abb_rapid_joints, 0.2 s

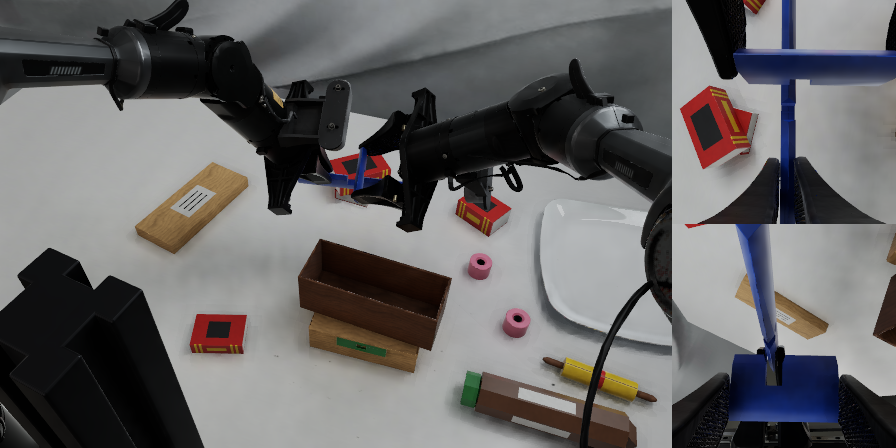R joints 24 118 -88 61 50 60, 392 42 182, 12 79 -60, -91 -15 -39, 56. L joints -14 103 -71 -18 33 76, 405 106 154, 43 -33 -84, -90 -16 -40, 8. Camera -100 -86 616, 66 23 -72, 32 -95 0
T_ROB_R: MoveAbsJ [24.3,117.8,-88.2,60.6,49.6,60.0], vmax, fine, tool0;
T_ROB_R: g_MoveTo 56.4;
T_ROB_L: MoveAbsJ [-13.8,103.5,-70.6,-17.7,32.7,76.4], vmax, fine, tool0;
T_ROB_L: g_MoveTo 7.6;

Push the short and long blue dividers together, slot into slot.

T_ROB_R: MoveAbsJ [24.6,117.2,-88.5,60.2,50.1,61.4], vmax, fine, tool0;
T_ROB_R: g_MoveTo 45.7;
T_ROB_L: MoveAbsJ [-15.3,103.4,-71.4,-18.1,33.8,76.1], vmax, fine, tool0;
T_ROB_L: g_MoveTo 0.0;
